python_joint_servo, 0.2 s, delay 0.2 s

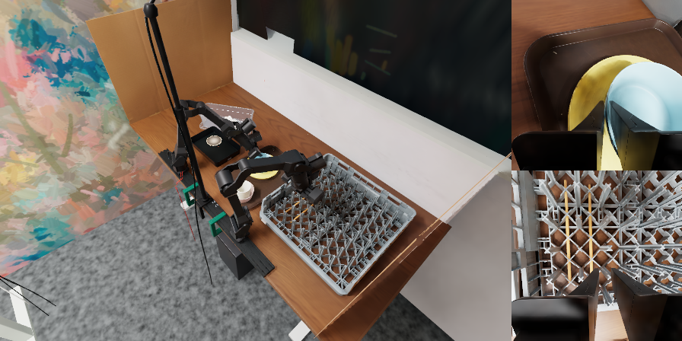R joints -21 79 68 -62 0 -21, 273 -353 179, 28 -10 -95, -2 -99 10, 13. L joints -24 103 50 2 13 -4, 372 43 55, 48 -46 -75, -48 -85 21, 4. Camera -325 -743 1100, 43 51 -75, 76 -65 0
right.servo_j([-0.363, 1.379, 1.185, -1.075, 0.001, -0.358])
right.gripper.move(0.013)
left.servo_j([-0.419, 1.789, 0.875, 0.033, 0.229, -0.066])
left.gripper.move(0.004)

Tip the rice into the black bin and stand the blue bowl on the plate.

left.servo_j([-0.419, 1.806, 0.865, 0.061, 0.229, -0.066])
left.gripper.move(0.000)
